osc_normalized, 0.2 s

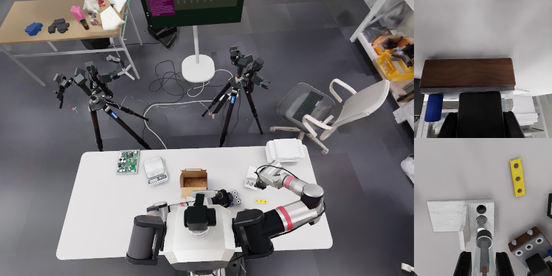R 269 -375 179, 0 0 -100, -91 41 0, 22. L 196 -184 73, 22 -69 -69, 95 30 0, 42. Camera 8 -41 1442, 42 -1 -91, -4 -100 -1

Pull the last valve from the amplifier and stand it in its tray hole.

[0.015, -0.025, -0.199, -0.002, -0.004, 0.041, 1.00, 0.000, 0.000, 0.000, 0.000, 0.000, 0.000, 1.00]
